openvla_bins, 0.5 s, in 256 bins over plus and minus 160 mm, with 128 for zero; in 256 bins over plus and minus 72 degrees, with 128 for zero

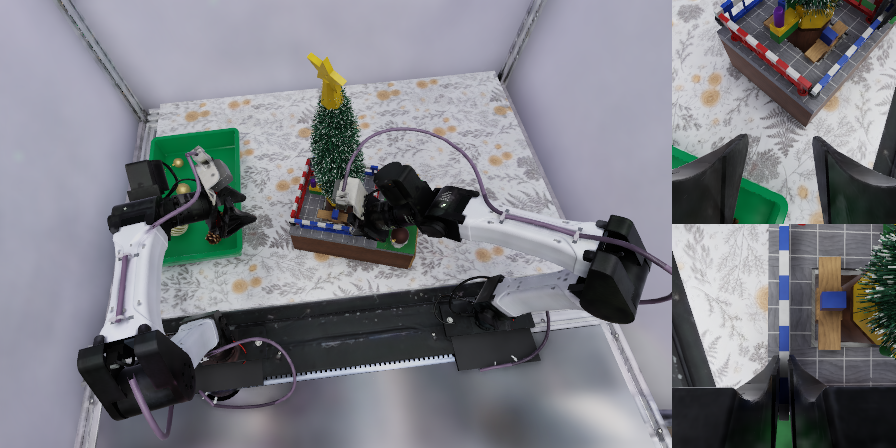R 41 13 821, -73 14 67, 18 -90 39, 7. L -189 -36 782, 81 -24 53, 50 76 -41, 53. Camera 881, -2 -46 -89

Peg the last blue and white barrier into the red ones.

129 128 126 128 128 128 0 128 128 128 128 128 128 162
